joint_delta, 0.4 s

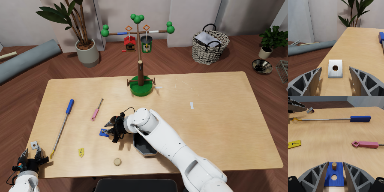R joints -53 -88 39 -58 6 19 43, 459 184 48, 14 81 -57, 98 -18 0, 24. L joints 119 -67 -114 -86 -32 -3 -6, 369 514 18, 90 28 -32, 30 -95 1, 45. Camera 5 -15 974, 57 1 -82, 1 -100 -1

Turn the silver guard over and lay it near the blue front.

R495516504468503518504501 L478506510530506489495501
